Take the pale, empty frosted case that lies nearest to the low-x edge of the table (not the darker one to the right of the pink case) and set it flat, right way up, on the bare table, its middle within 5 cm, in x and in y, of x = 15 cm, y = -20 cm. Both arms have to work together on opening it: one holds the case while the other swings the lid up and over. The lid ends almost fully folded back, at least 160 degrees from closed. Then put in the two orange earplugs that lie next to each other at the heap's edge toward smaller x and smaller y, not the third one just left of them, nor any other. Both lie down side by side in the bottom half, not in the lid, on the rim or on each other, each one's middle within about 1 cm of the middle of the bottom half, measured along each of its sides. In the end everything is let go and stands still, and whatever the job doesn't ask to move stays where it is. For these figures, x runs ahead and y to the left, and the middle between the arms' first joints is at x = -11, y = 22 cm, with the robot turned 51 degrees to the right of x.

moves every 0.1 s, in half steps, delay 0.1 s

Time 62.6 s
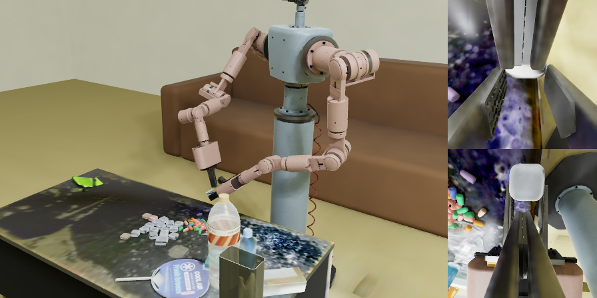C520 R489710699522595477556507582000e500629782 L487723701435562544557500582034e602652634

R501506498
R501504498
R503504499
R503504499
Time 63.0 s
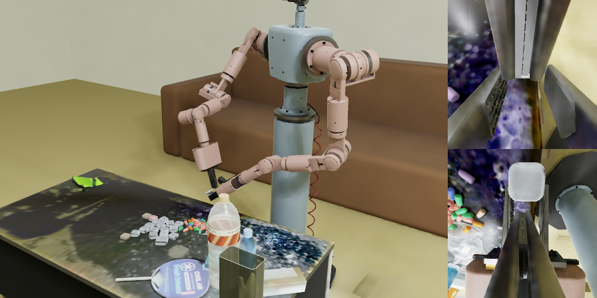C520 R490711698522595477557507582000e500629781 L487723701435562544557500582034e602652634

R503504499
R503504499
R501504498
hold
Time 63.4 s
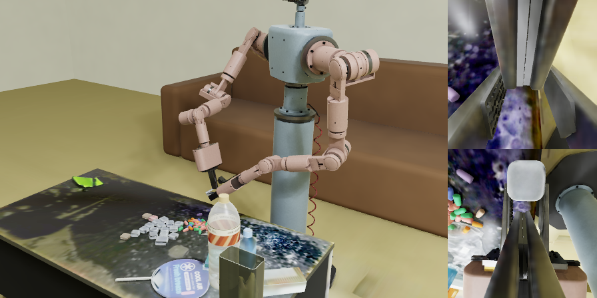C520 R490711698522595477557507582000e500630781 L487723701435562544557500582034e602652634

hold
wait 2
R500508500
R503516499
R502516501
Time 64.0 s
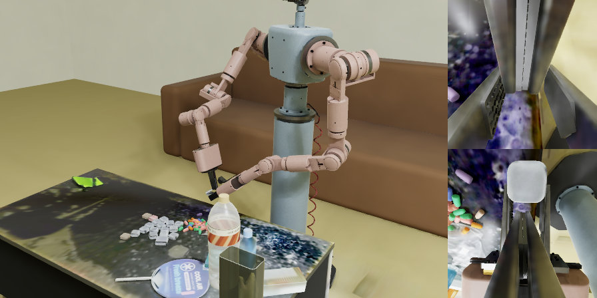C520 R490713698522595477557507582000e501630781 L487723701435562544557500582034e602652634

R499514502
R494506504
R489500507
R486496510
